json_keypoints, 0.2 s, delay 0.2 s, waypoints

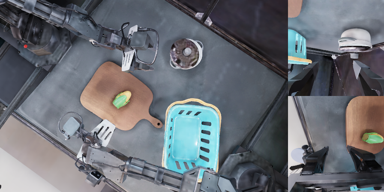R -170 69 76, 5 20 -98, 100 -5 4, 64. L 160 66 128, 30 -77 -56, 91 41 -9, 64. Camera -18 -21 912, 7 5 -100, 57 -82 0
{"right": {"points": [-176.6, 45.1, 193.3, -212.3, 70.8, 74.0, -128.7, 66.4, 77.5]}, "left": {"points": [123.8, 158.6, 195.9, 197.5, 83.3, 124.8, 121.5, 48.6, 132.2]}}

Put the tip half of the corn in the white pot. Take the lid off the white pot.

{"right": {"points": [-160.8, 47.2, 232.7, -203.9, 69.4, 115.2, -120.6, 79.1, 116.4]}, "left": {"points": [171.6, 121.5, 203.1, 247.9, 45.8, 135.1, 172.3, 10.1, 141.8]}}
